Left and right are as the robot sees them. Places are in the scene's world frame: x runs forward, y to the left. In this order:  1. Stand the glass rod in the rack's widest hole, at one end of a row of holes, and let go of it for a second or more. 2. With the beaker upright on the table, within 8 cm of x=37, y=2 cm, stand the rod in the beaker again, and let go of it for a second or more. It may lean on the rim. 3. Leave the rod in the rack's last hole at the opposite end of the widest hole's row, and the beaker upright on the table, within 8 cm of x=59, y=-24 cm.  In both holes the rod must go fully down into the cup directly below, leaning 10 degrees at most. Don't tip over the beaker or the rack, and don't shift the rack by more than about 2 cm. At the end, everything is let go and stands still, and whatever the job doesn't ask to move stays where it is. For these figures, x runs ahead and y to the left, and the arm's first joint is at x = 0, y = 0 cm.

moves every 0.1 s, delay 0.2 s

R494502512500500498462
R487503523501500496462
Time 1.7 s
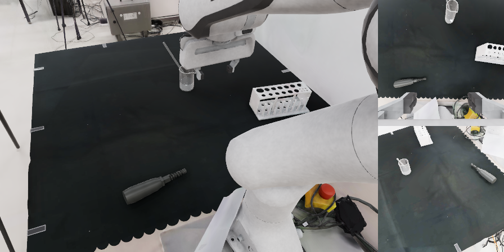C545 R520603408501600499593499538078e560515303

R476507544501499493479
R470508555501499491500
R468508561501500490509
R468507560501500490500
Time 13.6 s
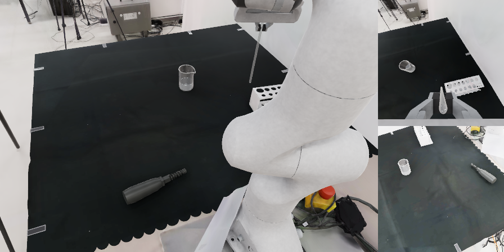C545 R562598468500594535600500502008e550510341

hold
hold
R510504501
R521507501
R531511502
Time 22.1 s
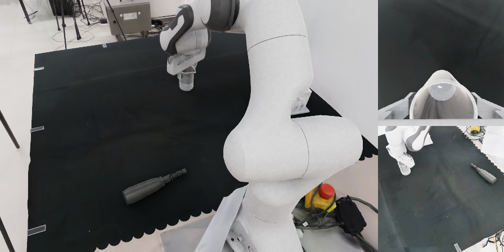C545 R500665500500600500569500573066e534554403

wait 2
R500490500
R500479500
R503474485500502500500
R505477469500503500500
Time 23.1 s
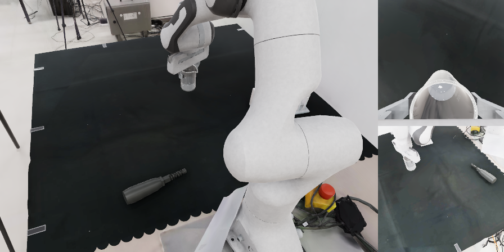C545 R502658486501600499572500569066e535541394

R508495443500505500500
R508496444500505500500
R508496444501505500500
R508497444501505501500
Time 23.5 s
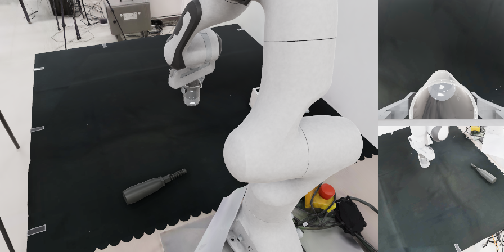C545 R505658465501600499577500564066e537529384

R509497444501506501500
R508496444501506500500
R508496444501505500500
R507496444501505500500
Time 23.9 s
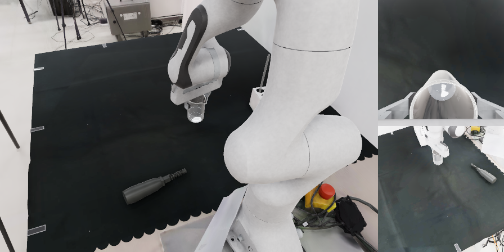C545 R510657438501600499583500556066e538519370

R506505460501504501500
R503514474500503501500
R501519492
R500518499
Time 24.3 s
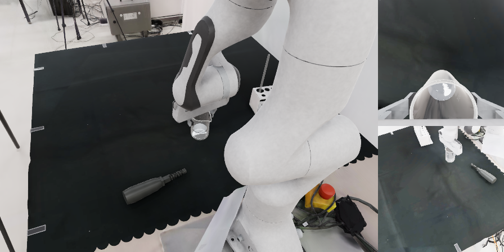C545 R513657419501600500586499551066e540514359

R499510503
R499506501
hold
hold
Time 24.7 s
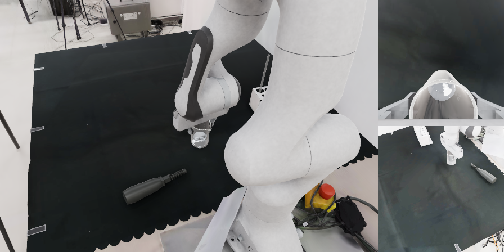C545 R513665416500600499587500550066e537518366

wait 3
R499499501501499500514
R500499501501500500513
R500499500500500500509
hold
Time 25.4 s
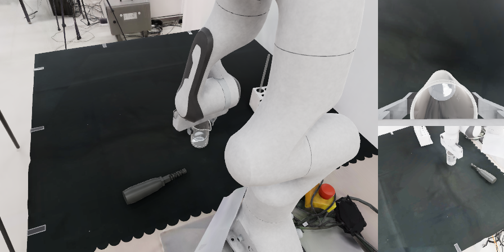C545 R513665417500600500587500550075e537518367

hold
hold
hold
hold
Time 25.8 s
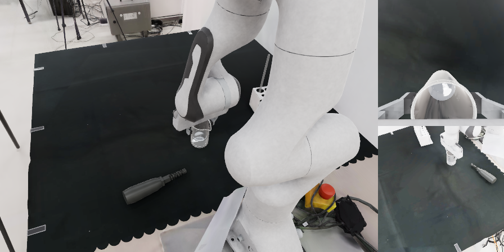C545 R513665417500600500587500550077e537518366

R500488500
R500476500
R504460501500500499495
R507454501500500499495
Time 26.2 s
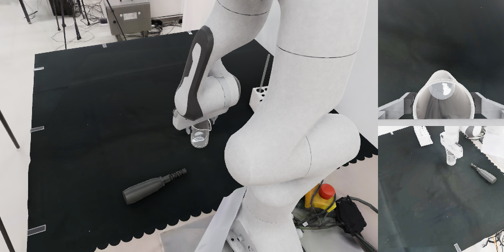C545 R513662417500600500586500550077e538516363

R526456509500500500494
R542461516499500500494
R554466521499500500494
R550465522499500500494
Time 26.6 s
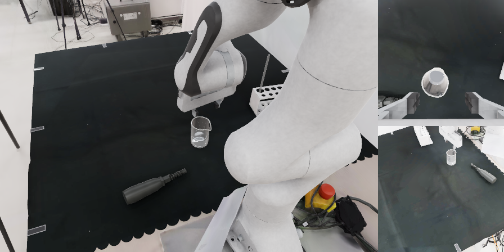C545 R520644420501600501587499550064e544510343

R548464521500500500494
R550464521500499500494
R551464521
R550464521
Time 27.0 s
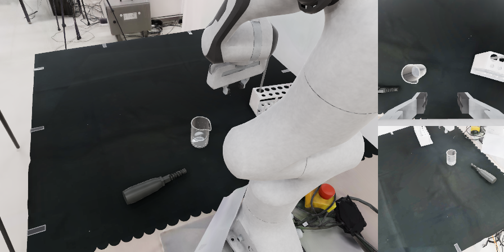C545 R542629429500600500587500550050e550509333

R547465520
R545467519
R532477513
R520487509
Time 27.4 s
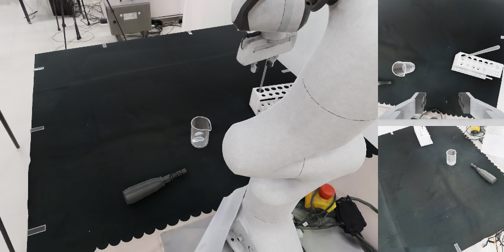C545 R563614437500600501586500550050e552509331

R507497504
R503500502
hold
hold
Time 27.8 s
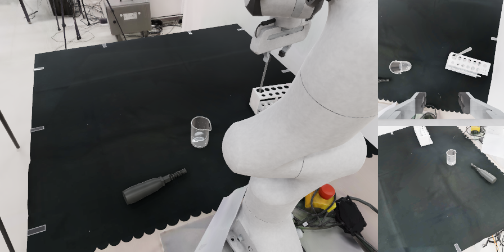C545 R570608440500600500586500550050e553509332

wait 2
R503504514
R505507526
R507513546
R508515556499500501500
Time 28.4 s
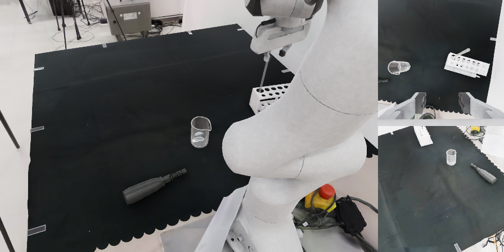C545 R571609443500600500586499550050e553510336

R509516553
R507516542
R503518522500500501480
R501522511500500501480
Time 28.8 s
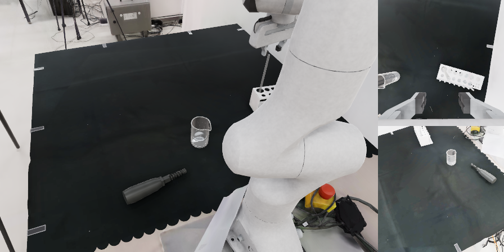C545 R574616462500600499586500550050e553513357

R500525502500500500493
R500524501500500500510
R499512500501500500470
R499503500501500500470
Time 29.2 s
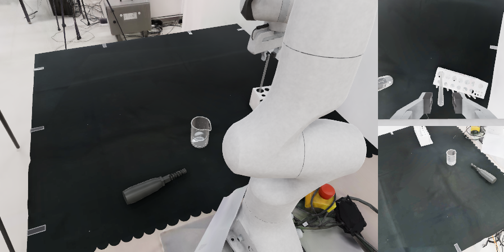C545 R575626468500600498586501550031e553517367

R499497500500500501487
R500499499500500501493
R500500500500500500493
R500500500500500500493
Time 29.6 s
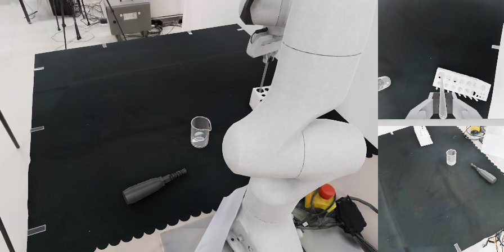C545 R575628468500600499586501550008e553518368

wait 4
R500484500
R500468500
R500447500
R501441499
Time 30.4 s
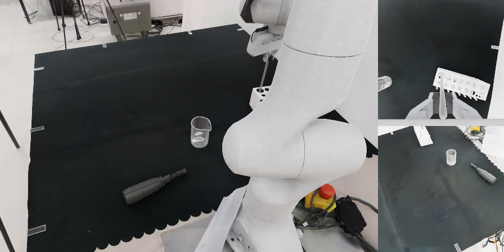C545 R574624469500600499586501550008e553517366

R499445498
R496451496500500499493
R476474481
R458491465
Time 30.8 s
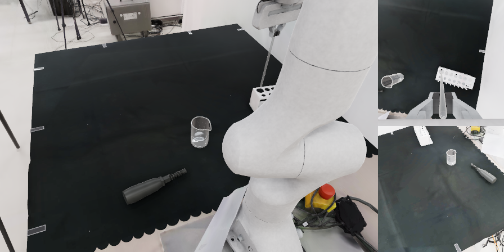C545 R574601468500600500586501550008e553513355

R447503455
R450501456
R451501456
R449503456
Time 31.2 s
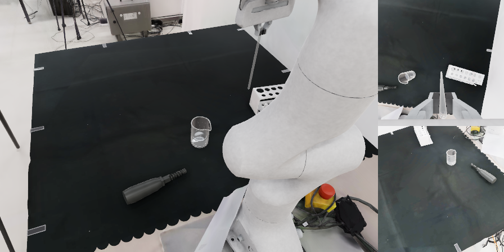C545 R559596456500600499586500551008e552510342

R448503456
R449502456
R460501466
R471501475
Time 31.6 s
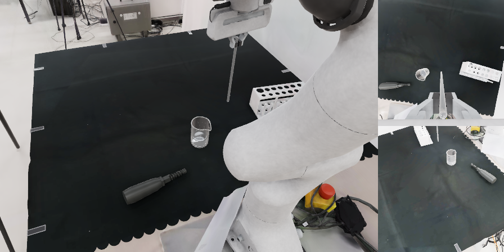C545 R534597435501600499586500551008e552510323

R488500490
R497500497
hold
hold
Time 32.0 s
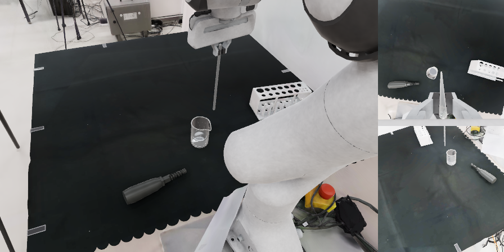C545 R524597427501600500586500550008e552511315

hold
hold
R496500495499500501493
R491501491498500503493
R486504485497500506493
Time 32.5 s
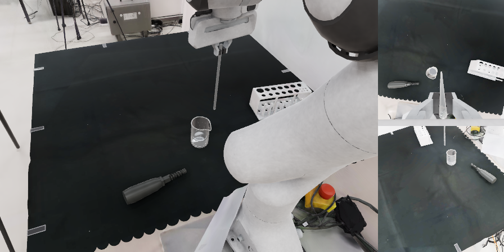C545 R524597427500600499586500550008e552511315

R485507482496500507493
R497521490495500509493
R507533500495500511493
R516544509494500512493
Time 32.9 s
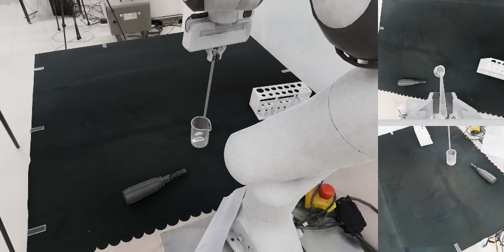C545 R519600421492600494586510550008e554511315

R514544510493500512493
R513543510493500513493
R514544510494500514493
R511536509495500510493
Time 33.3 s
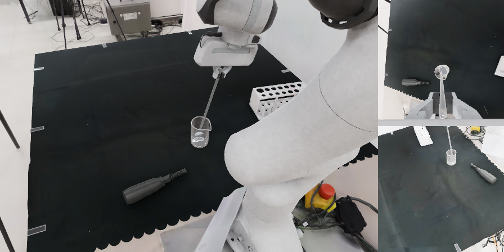C545 R525617423475596484583530548008e553510327

R506525507496500507493
R501513505498500505493
R503510502499500504493
R503506501
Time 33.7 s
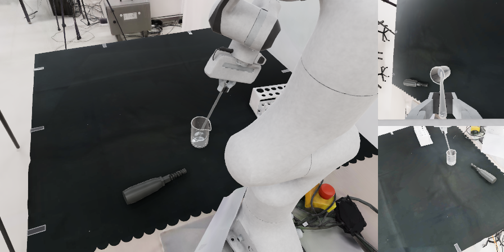C545 R529631426462590477578544545008e551510343

hold
hold
hold
R500500500500500500540
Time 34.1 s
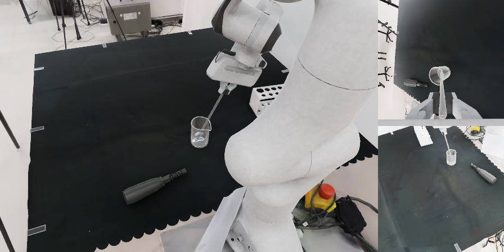C545 R530633426460589477577546545008e551510346

R500500500500500500540
R500500500500500500540
R500500500500500500531
R500500500500500500513
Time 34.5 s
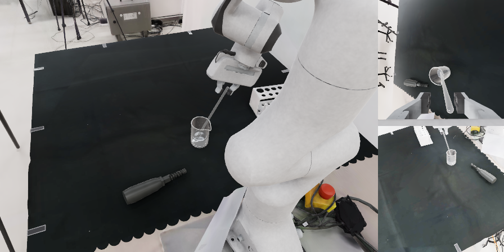C545 R530633426460589477577546545045e551510346

R499500500500500500506
hold
hold
hold
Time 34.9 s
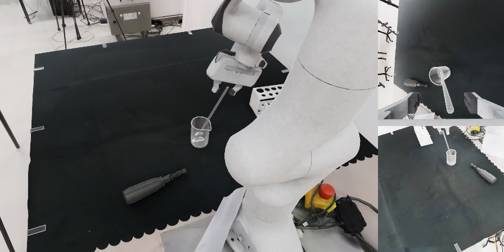C545 R530633426460589477577546545066e551510346

hold
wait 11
R504502502498500502465
R507503504496500504465
R506503504497499504460
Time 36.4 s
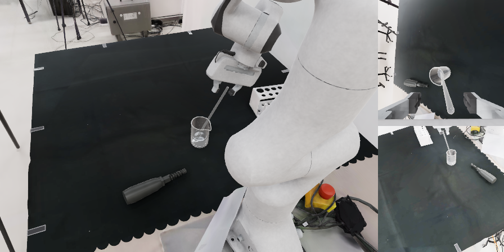C545 R530633426460589477577546544058e550511347

R502501503499499501473
R498499499500500500493
R500500499500500500493
R501500499500500500493
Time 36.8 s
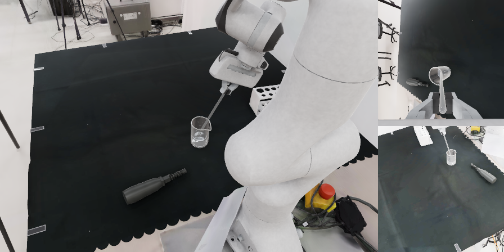C545 R531634428457586474575550543008e550511350

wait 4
R497486498502500496493
R493472496505500492493
R479452489510500484493
R470444482512500479493
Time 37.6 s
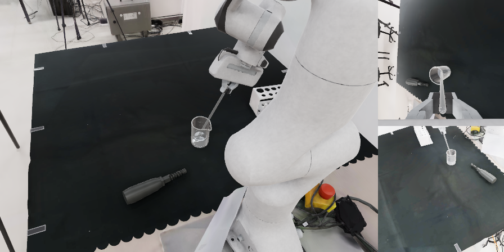C545 R531631427460588475576547544008e551511345

R468444481512500479493
R474447484510501482493
R483453489507501485493
R486453491506501487493
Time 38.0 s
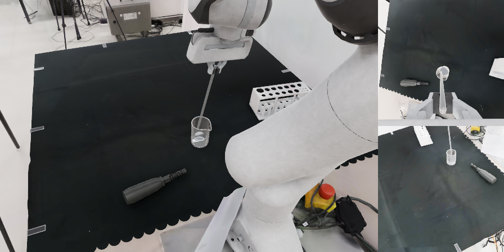C545 R519608421486599492585516551008e555511319

R519473505503501493493
R549492518
R568506527
R562503527
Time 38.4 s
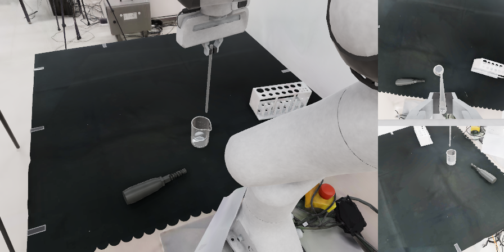C545 R521592420501600500586499550008e555513308

R559501526
R563502527
R564503527
R562502527
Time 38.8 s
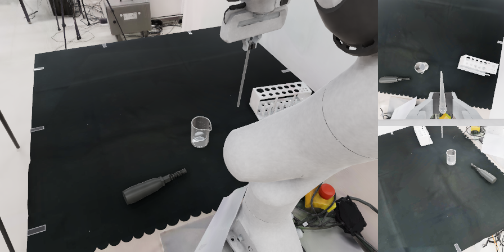C545 R549594431500600499587500550008e555511315

R562502527
R563502527
R563502528
R562502528
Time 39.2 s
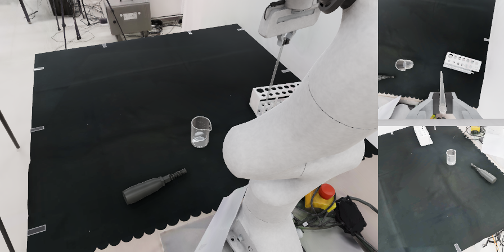C545 R577596441500600499587500550008e556510328

R548501523
R535501517
R513499508
R503498503
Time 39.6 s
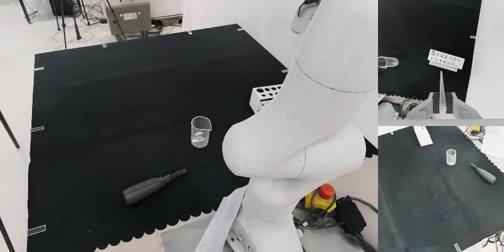C545 R601597451501600499587500550008e558510344

R497498501
R498499501
hold
hold
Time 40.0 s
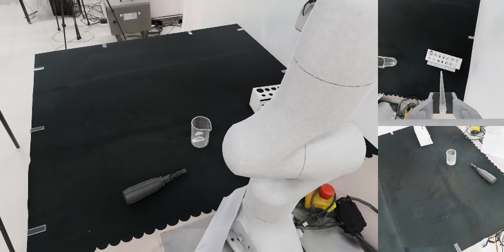C545 R603597452500600499586500550008e558511348

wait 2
R505500511
R512501521
R522504539
R528504549
R527504549499499499493
R523504541
